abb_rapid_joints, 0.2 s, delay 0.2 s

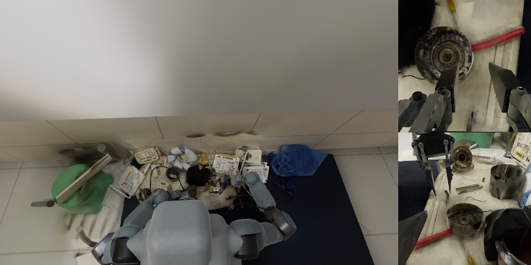R joints -56 46 -4 69 26 28 -71, 319 -130 176, 0 94 -34, 100 0 0, 101. L joints 70 -56 8 -105 18 31 46, 251 13 103, 10 -54 -84, -98 -18 0, 33. Camera 32 -42 1548, 45 -3 -89, -4 -100 1
T_ROB_R: MoveAbsJ [-56.1,46.4,-4.2,68.9,26.2,28.0,-70.5], vmax, fine, tool0;
T_ROB_R: g_MoveTo 101.4;
T_ROB_L: MoveAbsJ [70.0,-56.5,8.0,-104.5,17.8,31.1,45.9], vmax, fine, tool0;
T_ROB_L: g_MoveTo 32.9;

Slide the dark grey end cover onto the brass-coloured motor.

T_ROB_R: MoveAbsJ [-56.1,46.4,-4.3,68.9,26.3,28.1,-70.5], vmax, fine, tool0;
T_ROB_L: MoveAbsJ [70.2,-57.1,7.0,-102.6,16.7,28.8,46.7], vmax, fine, tool0;
T_ROB_L: g_MoveTo 34.3;
